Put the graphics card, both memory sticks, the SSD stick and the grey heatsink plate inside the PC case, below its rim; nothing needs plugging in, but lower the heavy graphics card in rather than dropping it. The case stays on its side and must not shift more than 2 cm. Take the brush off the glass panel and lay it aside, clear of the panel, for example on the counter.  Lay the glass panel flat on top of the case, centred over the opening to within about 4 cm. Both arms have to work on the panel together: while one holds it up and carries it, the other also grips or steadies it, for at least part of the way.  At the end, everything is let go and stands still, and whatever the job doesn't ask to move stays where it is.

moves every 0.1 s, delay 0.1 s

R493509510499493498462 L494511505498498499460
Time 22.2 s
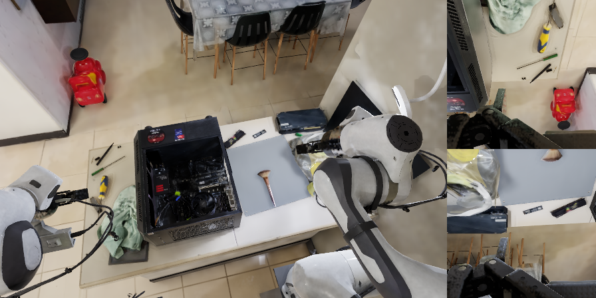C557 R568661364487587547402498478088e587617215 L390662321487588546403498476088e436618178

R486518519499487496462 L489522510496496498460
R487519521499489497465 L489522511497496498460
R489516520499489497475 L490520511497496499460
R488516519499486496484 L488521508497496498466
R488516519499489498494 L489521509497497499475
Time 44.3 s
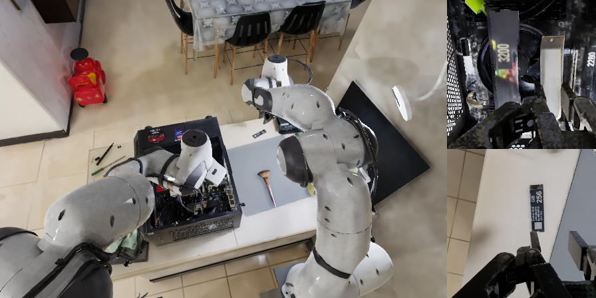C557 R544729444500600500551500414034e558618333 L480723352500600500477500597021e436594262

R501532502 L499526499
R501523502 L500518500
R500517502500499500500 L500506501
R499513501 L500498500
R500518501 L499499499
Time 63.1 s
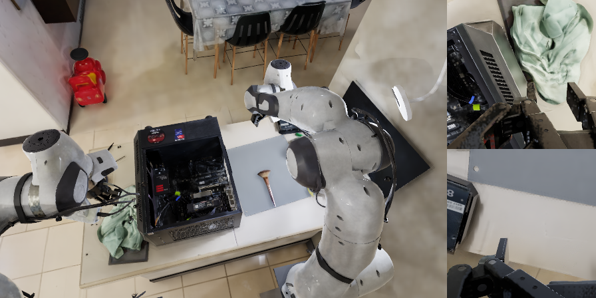C557 R545727438497600505414500450088e561611327 L409686326500600499401500515036e426595209

R500534503501508500500
R499533502501507500500
R500525501500505500500
R500520501500504500500
R499516502501504500500
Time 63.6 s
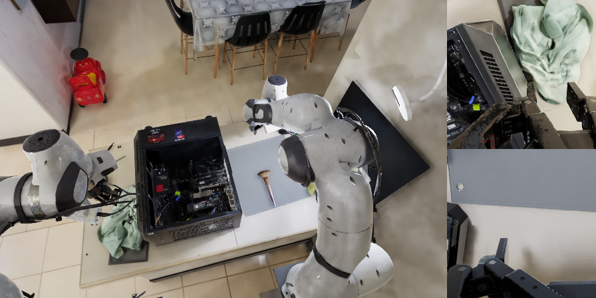C557 R545743439498600506408500461088e558618334 L409686326500600499401500515036e426595209

R499518501501504500500
R499516501501503500500
R500511501
R500508501500502500500
R500508500
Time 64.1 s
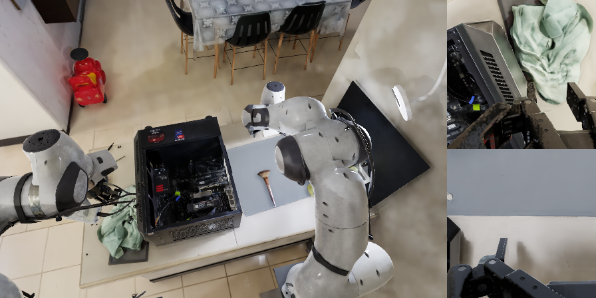C557 R545750439498600506406500466088e557621336 L409686326500600499401500515036e426595209

R500508502501502500500
R500508502
R500508500500501500500
R499505500
R499502501
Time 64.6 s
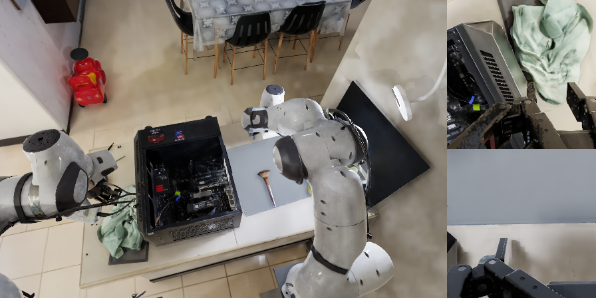C557 R545754439498600506405500468088e557623337 L409686326500600499401500515036e426595209

hold
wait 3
R503504502
R506507503
R509508504
R508507503
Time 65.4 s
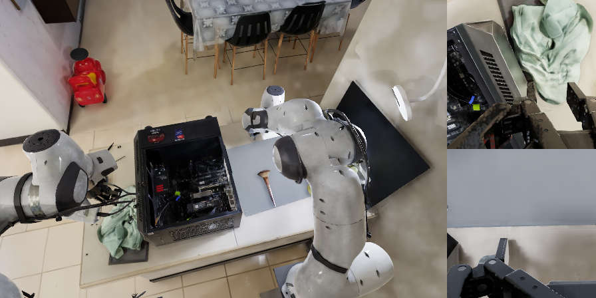C557 R547756440498600506405500469088e557625338 L409686326500600499401500515036e426595209

R503504502
R500503501
R499503501
R500503501
R501502497
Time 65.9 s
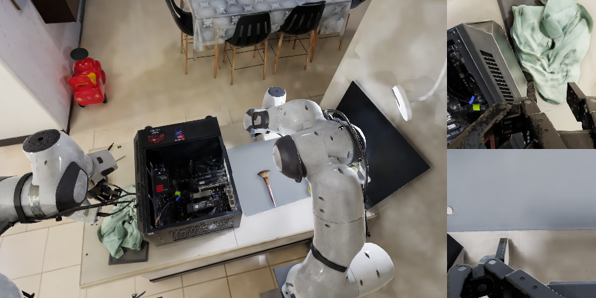C557 R548758440498600506405500469088e557626339 L409686326500600499401500515036e426595209

R501501494
R500501490501501501500
R500501488
R501501486500502500500
R501501483499503500500
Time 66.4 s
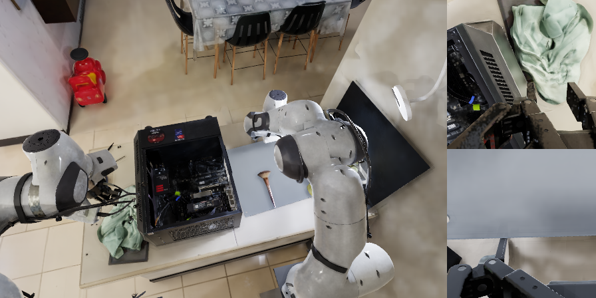C557 R548759437498600507405500470088e558624338 L409686326500600499401500515036e426595209

R501501483500504499500
R501501483500504499500
R501501483499504500500
R502501483499504500500
R502501483500503500500
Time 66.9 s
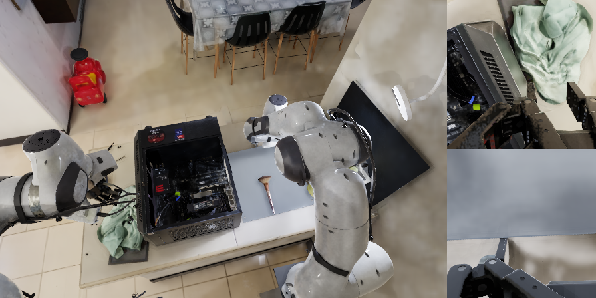C557 R549759430498600507403500477088e557620335 L409686326500600499401500515036e426595209

R501501482500503500500
R501501481
R502501482
R501501482
R500501481
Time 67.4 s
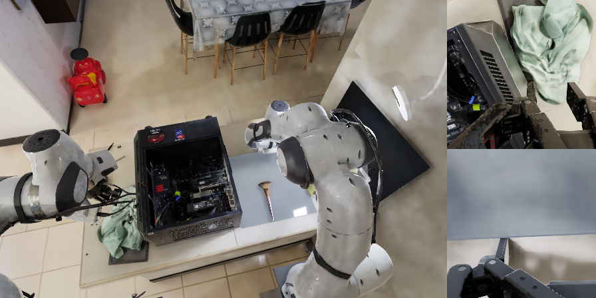C557 R550759422498600507402500480088e557616332 L409686326500600499401500515036e426595209

R500501480
R501501479
R501501480
R501501480
R500501480
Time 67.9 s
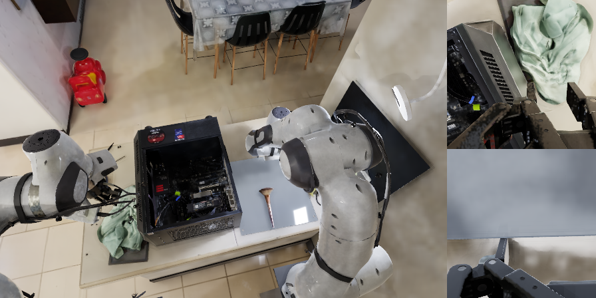C557 R550759414498600507402500480088e558613328 L409686326500600499401500515036e426595209

R500501479
R500501480
R501502480
R501501480
R500501480
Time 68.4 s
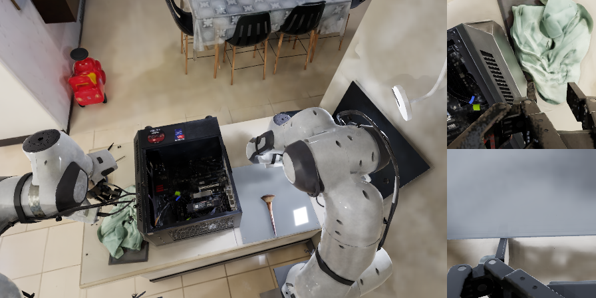C557 R550759405498600507402500480088e558609324 L409686326500600499401500515036e426595209

R500501479
R500502480
R501502479
R500502479500499500500
R500502479
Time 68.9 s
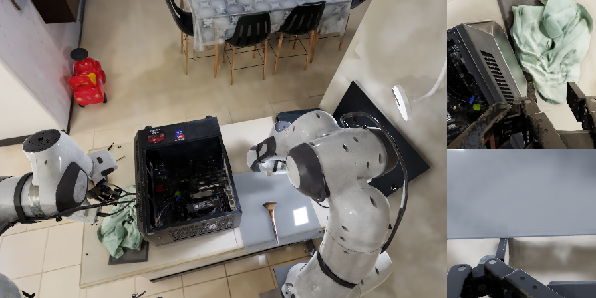C557 R551759397498600507402500480088e559606321 L409686326500600499401500515036e426595209

R501502479499499500500
R501502479
R501502480499499499500
R500502482
R500502484
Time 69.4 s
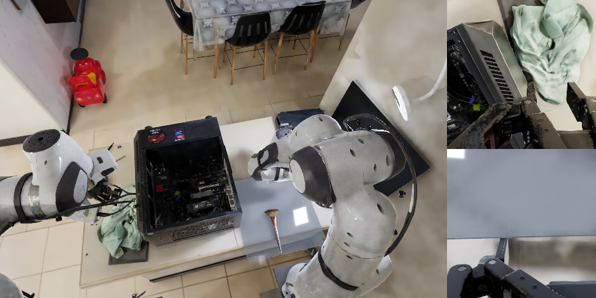C557 R551759389498600507402500478088e560604317 L409686326500600499401500515036e426595209

R501502486499499500500
R502502486
R502502489
R501502494
R499487502
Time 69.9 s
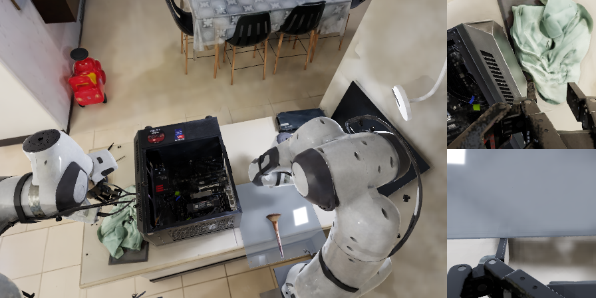C557 R551759384498600507403500478088e560602315 L409686326500600499401500515036e426595209

R498472507
R498474506
R501491499
R502506497
R500504500
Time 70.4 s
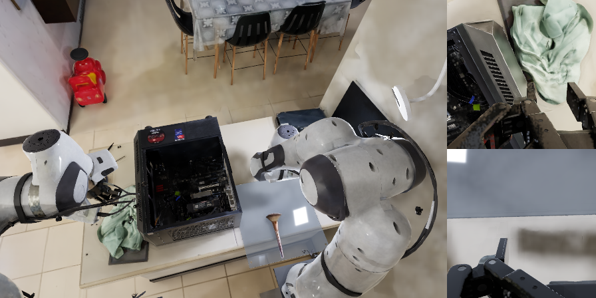C557 R551752386498600506403500478088e562599309 L409686326500600500401500515036e426595209

hold
hold
hold
hold
hold
R500492512499494497482 L510502497500504500464
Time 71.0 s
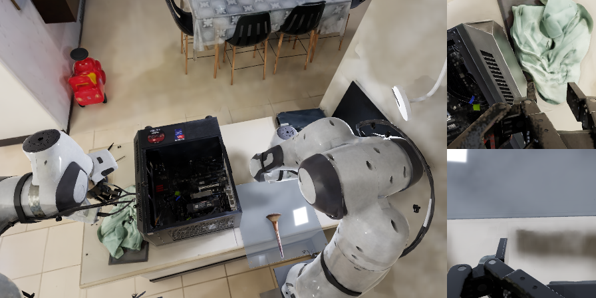C557 R551752386498600506403500477088e562599310 L409686326500600500401500515036e426596209

R500485525497488494482 L521504493500507500464
R501485526496491495485 L521504492501506500467
R501488525496491495495 L519503492501506499477
R501489527497487494500 L521504492500507499486
R500488525497491494500 L520504493500506500495
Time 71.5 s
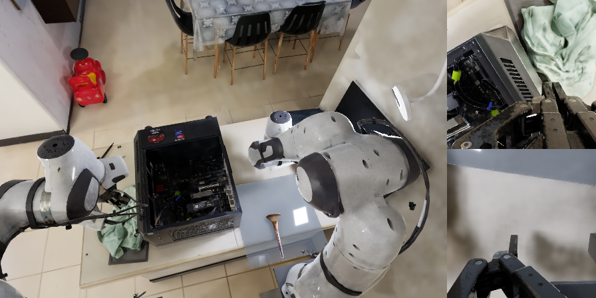C557 R550745397506600503409506460070e561600312 L418688323500600500404500526003e426597205

R500487524496491494500 L519502493500506500500
R501487526496488493500 L521503492501507499500
R500488526497491495500 L520504492500506499500
R500488525497491495500 L520504492501506500500
R501487527496488494500 L521503492500507500500
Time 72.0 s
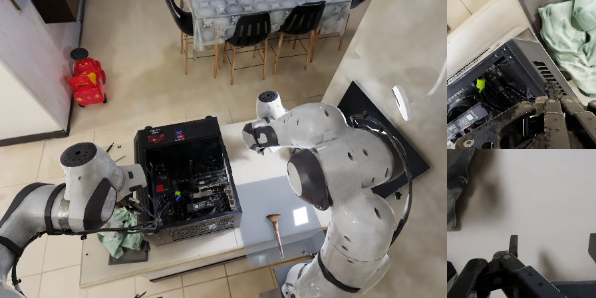C557 R550738410516599499419512443070e558604316 L429690320500600500408500538000e424598202

R500487525496490494500 L520503493500505500500
R501488525496490494500 L519503493500505499500
R504488527496487494500 L522504492501508499500
R504490523497491495500 L520504492501506500500
R506491523497491495500 L519504491501505500500
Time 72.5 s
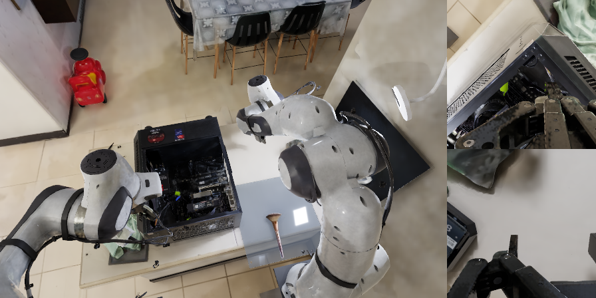C557 R551730423527596497434516427070e555608322 L440692317500600500413500549000e421599201

R510491526496487493500 L522504491500507499500
R508493521497491495500 L520503492500505499500
R511495520496491495500 L518503492501505499500
R516494523496487494500 L521504491501507499500
R513494520497492496500 L519504491501505499500
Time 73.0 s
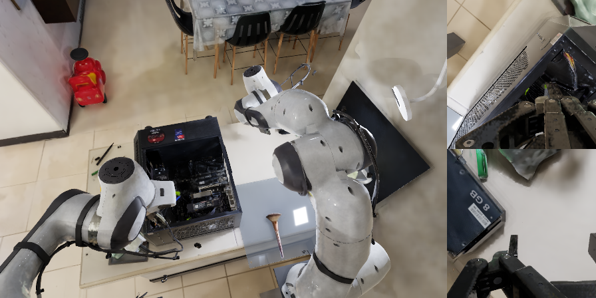C557 R556726433537593498452518414070e554614328 L450694313501600500419500559000e419600199

R515497518497492496500 L517504492500505500500
R520497519496488494500 L519503491500507499500
R518497518497491495500 L520503491500505499500
R519500516497492496500 L518504492501504499500
R523499517497489495500 L518504491501505499500
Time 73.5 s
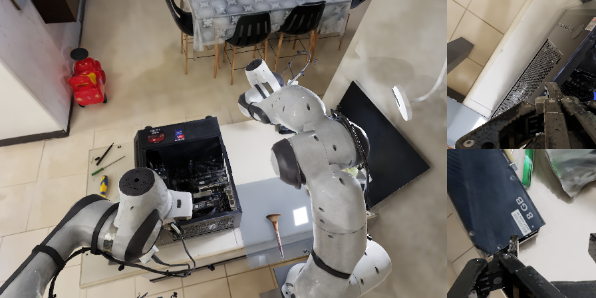C557 R565724443545589500469516406070e554619333 L460695309501600501426500567000e416601199

R523500516498491495500 L519504490501505499500
R525503515497491496500 L517503491501504499500
R527503515497489495500 L517503491501505499500
R529502516497490495500 L519504490501505499500
R530505514497491495500 L518504490500504499500
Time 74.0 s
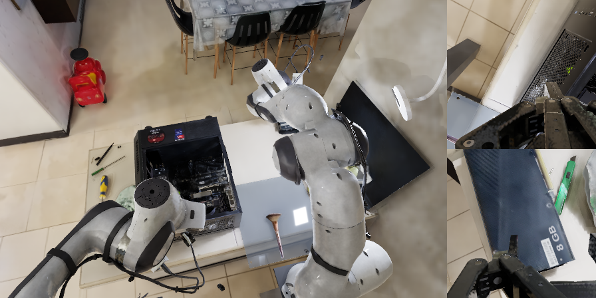C557 R579723451553585505488513402070e556622337 L469697304502600502433500574000e414601199

R529505513497491495500 L517504491500504499500
R532506514498491496500 L519504490501505499500
R520504509499494498500 L512502494501503499500
R520504508499495498500 L511502493500502499500
R524506509498493496500 L514503492500504498500
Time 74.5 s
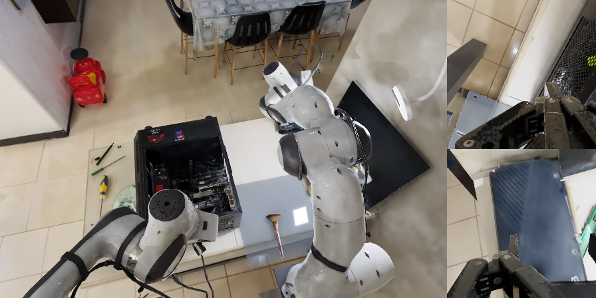C557 R593725457558581509503509400070e560626340 L477699300504600503438500579000e412600201

R535509512498492496500 L520504489501505498500
R522508509499495498500 L512503494
R517506508499495498500 L511502494500502500500
R521507509498494497500 L515503492500504499500
R535512511498494497500 L520504489500505499500
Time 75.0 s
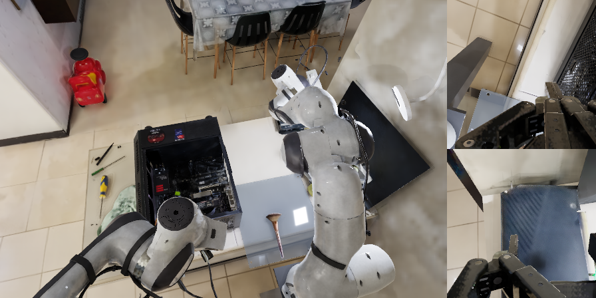C557 R605728461561578513514505401070e564628343 L484700296506600503444500583000e411600202

R523509508499496498500 L511503494
R517508507499496498500 L511502494501502499500
R520509507499496498500 L515502492501504498500
R532513509499496498500 L518504489501505499500
R524511508499496499500 L511503494e505498502
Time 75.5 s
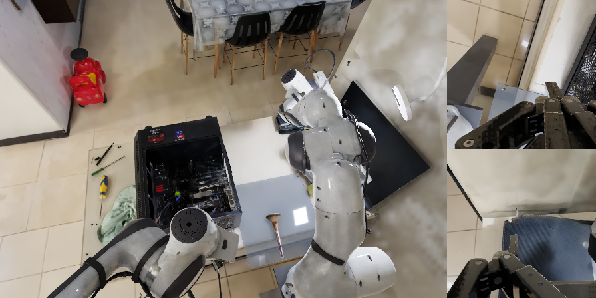C557 R620732464563576516522502402070e568633346 L492701292508600504450500587000e411599204

R512507506 L509502496500502499500
R509506504499498499500 L509501496
R515508504 L509502495500502499500
R514508505500498499500 L508502496
R509505505 L507501497500501499500
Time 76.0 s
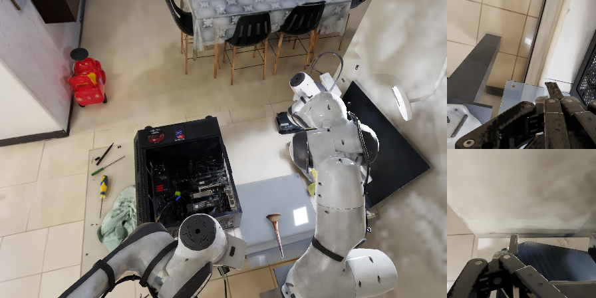C557 R628736467564575517525501403070e572637348 L497702290509600505453500588000e412598205

R506504503500498499500 L505501497
R507504503 L505501497500501500500
R507505502 L504500497
R507505502 L505500498500501500500
R507505503499499499500 L505501498
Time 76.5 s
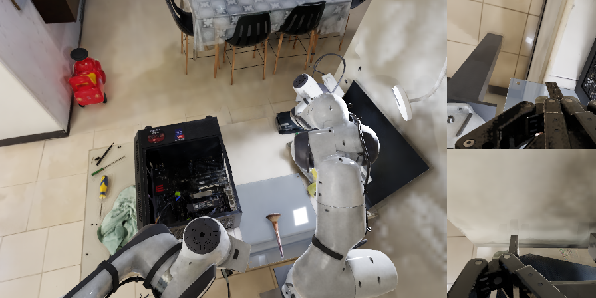C557 R632738468564575518527501404070e574639349 L499703289509600505455500589000e412598206

R506503503 L503501499
R502502502
hold
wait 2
R499507500500501500500
R498514500500503500500
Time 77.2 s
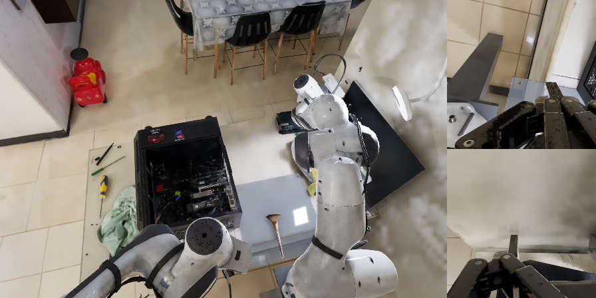C557 R633739468564574518527500404070e575641350 L500703288509600504455500589000e413597207

R498516501
R499513501
R496505500500499500500
R491502500501497500500
R482500501500496500500
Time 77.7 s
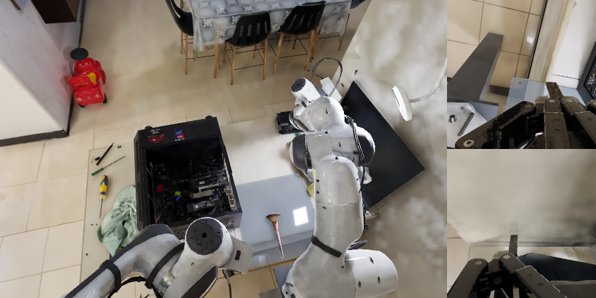C557 R632744468565574517526500404070e574644351 L500703288509600504455500589000e413597207

R476500501500497501500
R472501502
R472503501500498500500
R471503500
R470502499500498501500
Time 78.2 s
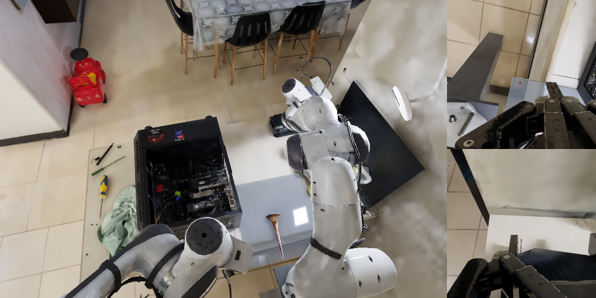C557 R620743470564574521531500405070e569642350 L500703288509599504455500589000e413597207

R468501497
R467501494
R465502491
R464503490
R479502493
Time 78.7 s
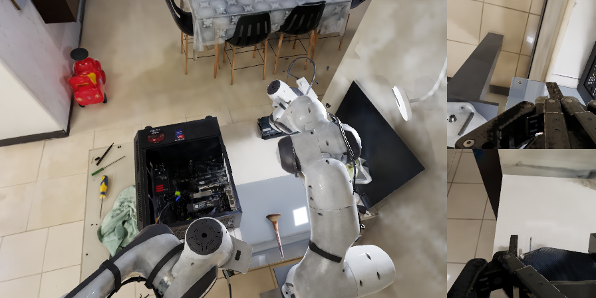C557 R605743468563574522533500405070e563640349 L500703288509599504455500589000e413597207

R480501494500499500500
R475501493
R476501493
R474502491
R475502492
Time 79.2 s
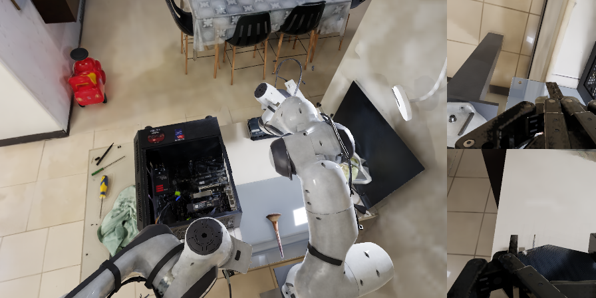C557 R591743464563574523534500406070e557637346 L500703288509599504455500589000e413597207

R479502494
R474502492
R473502492
R478502493
R474503491
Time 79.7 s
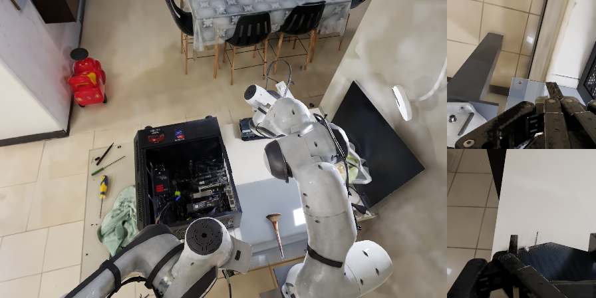C557 R578743461563574523534500406070e552636344 L500703288509599504455500589000e413597207

R473502492
R478501494
R475502492500499500500
R474503492
R479502494
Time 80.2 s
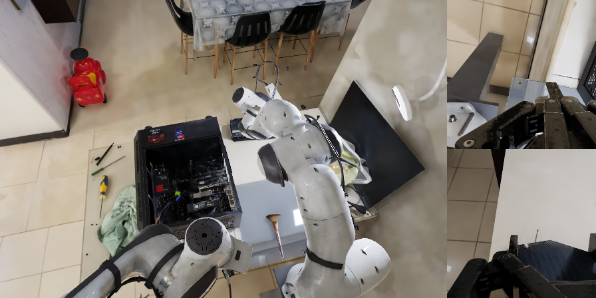C557 R566743458563574523535500406070e548635342 L500703288509599504455500589000e413597207

R481502494
R486502496
R483502496
R481502495
R490482497
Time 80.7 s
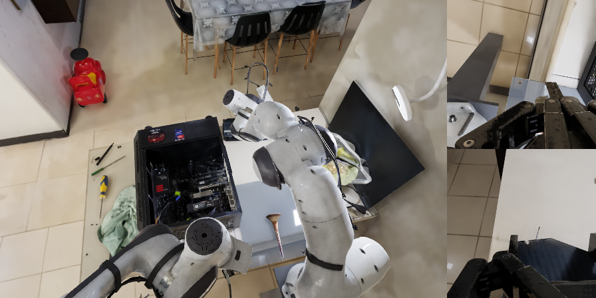C557 R557743455563574524535500406070e545634340 L500703288509599504455500589000e413597207

R498462500
R501468499
R500492497
R500512499
R500505502
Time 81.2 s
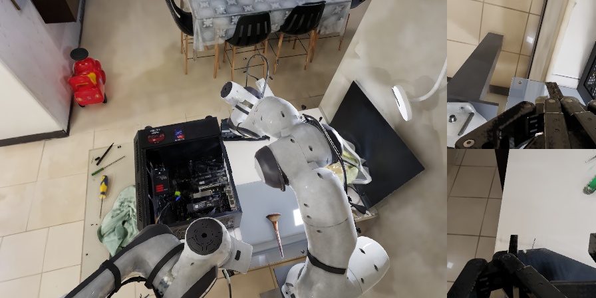C557 R556734454563574523535500406070e545629337 L500703288509599504455500589000e413597207

R500497501
hold
R500502499
hold
hold
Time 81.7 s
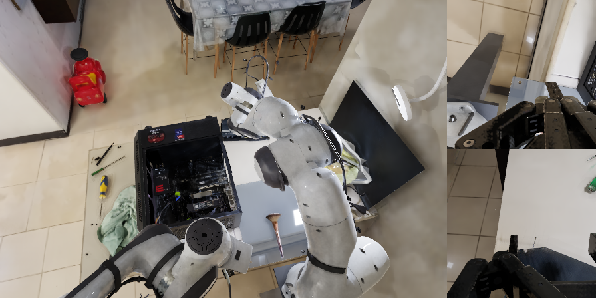C557 R556734454563574523535500406070e545630337 L500703288509599504455500589000e413597207

hold
hold
R495500502502507504518 L507508499500502499500
R491499503504515507518 L514515498501503498500
R489497504504517507515 L518521498501503497500
R488498504504517507506 L518521499501503498500
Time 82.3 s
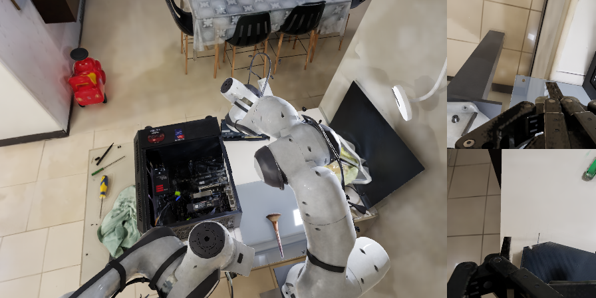C557 R553733455561577518521506402085e545632339 L503706288511599505458500591000e415596210

R489499503504516507500 L517519499500503498500
R490499503504516507500 L518519498500502498500
R489499503505517507500 L518518499500502498500
R488500503505517507500 L518518499501503498500
R488500504504516507500 L518519499501503498500
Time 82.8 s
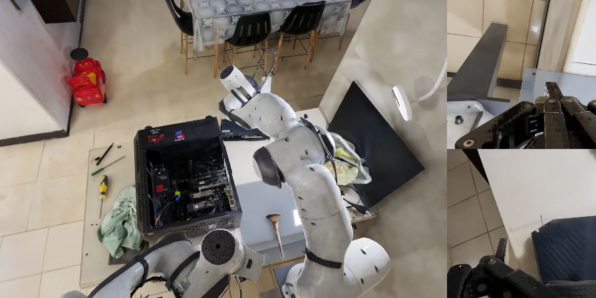C557 R548733457554584507488516402088e545639343 L511716287514599506462500593000e423592220

R489500503504516507500 L518519498500503498500
R489500504504517507500 L518519498500503498500
R489501503505517507500 L518518499500503497500
R488502504505516508500 L517519499501502497500
R489503503505516508500 L518519499501502498500
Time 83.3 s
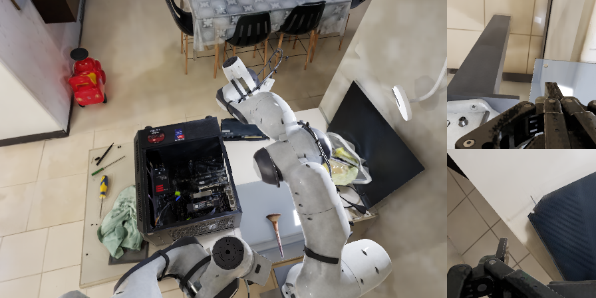C557 R542733459543590500456521413088e547646346 L520726286519598506467501594000e432591232

R489502503504516507500 L518519498500503498500
R488504503504516507500 L518519500500503498500
R487504504505516507500 L517519500501503498500
R489504503505516508500 L518519499501502498500
R489504503505517508500 L517519499500502498500
